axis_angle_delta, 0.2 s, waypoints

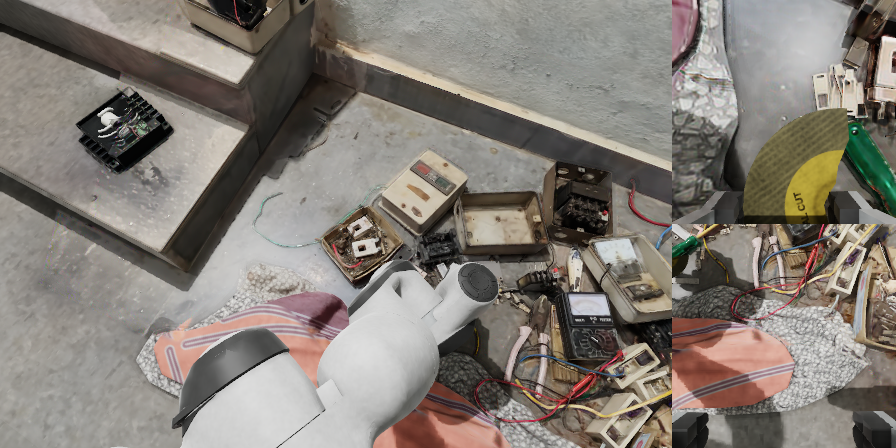R 336 -255 329, 2 -1 -100, 1 -100 1, 78. L 544 12 73, -2 1 -100, 100 3 -2, 45. Camera 263 118 1000, 37 20 -91, 50 -87 1

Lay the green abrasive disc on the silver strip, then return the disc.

left position: -0.8 -0.3 -4.2; rotation: -0.07 -0.88 0.46 1.6; gripper: 4.1
